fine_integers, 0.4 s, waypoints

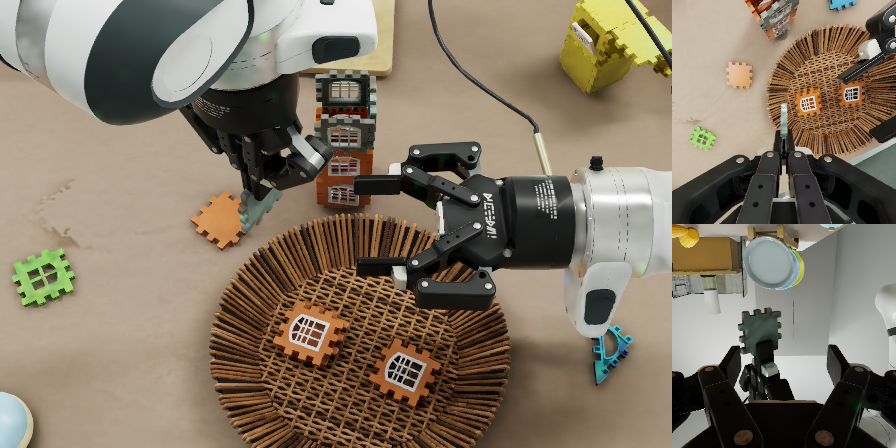R 391 -2 186, -5 100 0, -100 -5 0, 72. L 412 79 213, 1 -1 -100, -54 -84 0, 6. Camera -7 2 867, 50 2 -86, 4 -100 0
39118,-223,18644,-12479,11909,12465,7170,41195,7883,21298,30079,-8810,192,586

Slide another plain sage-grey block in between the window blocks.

39118,-223,18644,-12491,11903,12441,7203,45969,7028,20864,23394,-20534,511,17
